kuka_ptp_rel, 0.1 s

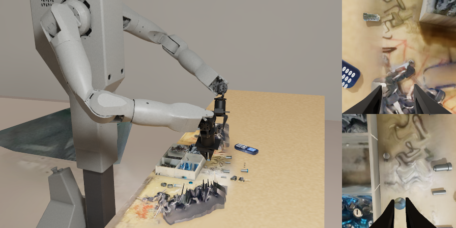R joints -39 -23 57 66 19 -25 68, 617 -48 83, -3 30 -95, 100 5 -1, 14. L joints 45 50 -71 -81 12 30 51, 583 239 109, 7 -32 -95, -98 -22 0, 38. Torso joints -87. Base. Camera 1059 -1594 874, -35 87 -34, 93 37 0

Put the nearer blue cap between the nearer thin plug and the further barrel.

R: PTP_REL {A1 -0.90, A2 1.58, A3 0.24, A4 -2.76, A5 0.32, A6 0.26, A7 -0.03}
R: GRIP(7.0)
L: GRIP(38.9)
